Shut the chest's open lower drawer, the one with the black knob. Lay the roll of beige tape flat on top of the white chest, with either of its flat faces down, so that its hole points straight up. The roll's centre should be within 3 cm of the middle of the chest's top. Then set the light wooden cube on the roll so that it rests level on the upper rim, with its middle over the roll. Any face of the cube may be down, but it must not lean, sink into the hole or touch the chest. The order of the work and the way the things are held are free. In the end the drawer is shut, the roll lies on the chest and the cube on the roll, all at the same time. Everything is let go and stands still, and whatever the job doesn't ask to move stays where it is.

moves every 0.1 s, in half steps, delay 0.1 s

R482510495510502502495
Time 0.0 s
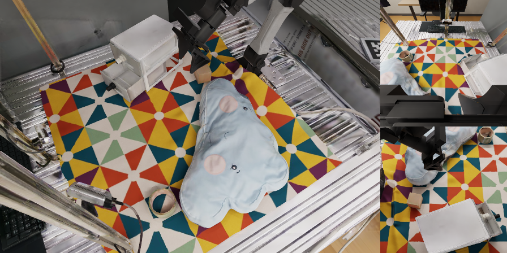C560 R498654405436567462450501587073

R462522492517506503495
R438536484528508506487
R423548485537510507492
R428542491535510508495
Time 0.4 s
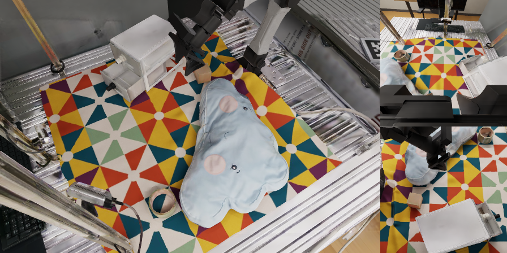C560 R492658402435570470452493587054

R425536494536512512495
R422530496539514515490
R428526494536512515500
R425534494538512514493
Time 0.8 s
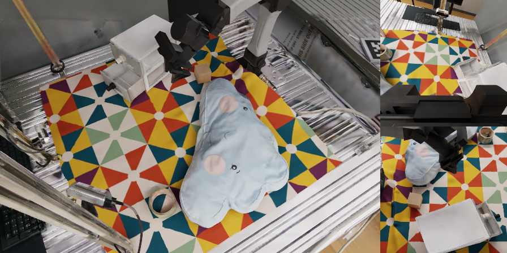C560 R480665399430570486457474586045

R422538496541514511489
R428534497538512511500
R428536494538512511492
R429538495541512511490
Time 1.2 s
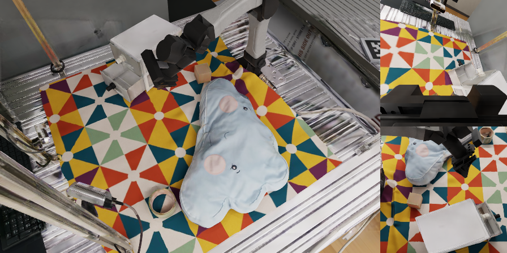C560 R470670397428569500462460583031

R435532495538512511500
R431538494541512511492
R432542495544512508489
R438538495541510508500
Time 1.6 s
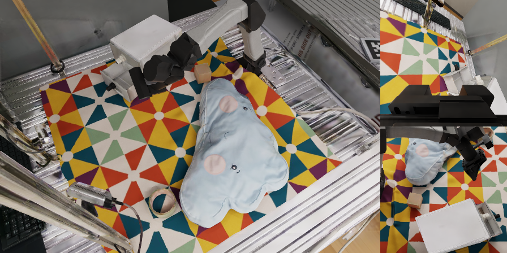C560 R458675394424564515469444577017

R439542497542512507492
R439544500545512507489
R443538498541512505500
R447548508547512503493
